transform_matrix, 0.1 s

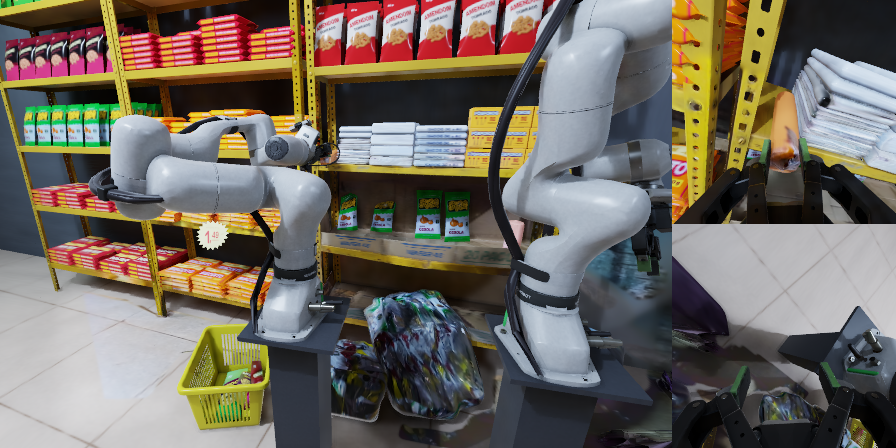R 131 -578 682, -50 -1 -87, -64 68 36, 82. L 457 347 929, 98 -14 -14, -8 -92 37, 37. Camera -731 19 1032, 93 22 -29, 23 -97 -1
right matrix: -0.586 -0.640 -0.497 0.131 -0.732 0.681 -0.013 -0.578 0.347 0.356 -0.867 0.682; gripper: 0.082
left matrix: 0.184 -0.077 0.980 0.457 0.356 -0.924 -0.139 0.347 0.916 0.375 -0.142 0.929; gripper: 0.037

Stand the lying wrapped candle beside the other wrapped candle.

right matrix: -0.586 -0.640 -0.497 0.131 -0.732 0.681 -0.014 -0.578 0.347 0.356 -0.868 0.682
left matrix: 0.182 -0.078 0.980 0.457 0.357 -0.924 -0.140 0.347 0.916 0.375 -0.141 0.929; gripper: 0.050
